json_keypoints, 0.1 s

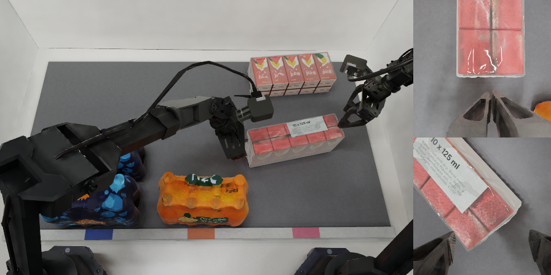R 400 -370 137, -12 40 -91, 81 -49 -32, 67. L 335 -100 128, 7 -47 -88, -98 -18 2, 0. Camera 5 -2 852, 42 -1 -91, 0 -100 1
{"right": {"points": [413.7, -417.8, 245.6, 364.7, -348.4, 150.4, 435.1, -390.8, 122.8]}, "left": {"points": [326.1, -43.7, 233.4, 325.0, -101.9, 128.0, 344.6, -98.2, 127.6]}}

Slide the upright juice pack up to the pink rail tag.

{"right": {"points": [427.6, -400.9, 263.1, 391.3, -327.1, 165.4, 436.7, -395.5, 135.9]}, "left": {"points": [327.6, -42.6, 256.2, 328.7, -102.7, 151.9, 348.3, -98.9, 151.8]}}
